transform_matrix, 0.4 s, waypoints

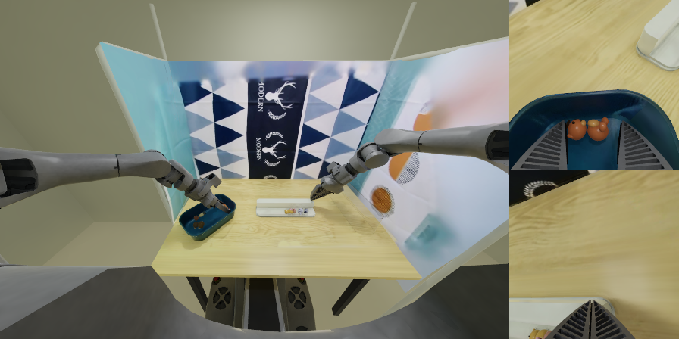R 336 -283 63, 28 39 -88, -4 -91 -41, 0. L 300 181 31, 34 -39 -85, -75 -66 0, 66. Base. Camera -239 25 578, 86 0 -51, 0 -100 0
right matrix: 0.959 -0.042 0.280 0.336 -0.152 -0.909 0.387 -0.283 0.238 -0.414 -0.879 0.063; gripper: 0.000
left matrix: 0.565 -0.749 0.344 0.300 -0.637 -0.662 -0.395 0.181 0.524 0.004 -0.852 0.031; gripper: 0.066
base: 0.000 0.000 0.000

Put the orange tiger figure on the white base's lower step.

right matrix: 0.962 -0.034 0.272 0.334 -0.141 -0.913 0.382 -0.285 0.235 -0.406 -0.883 0.061
left matrix: 0.562 -0.748 0.353 0.303 -0.634 -0.664 -0.396 0.170 0.531 -0.001 -0.847 0.095; gripper: 0.057
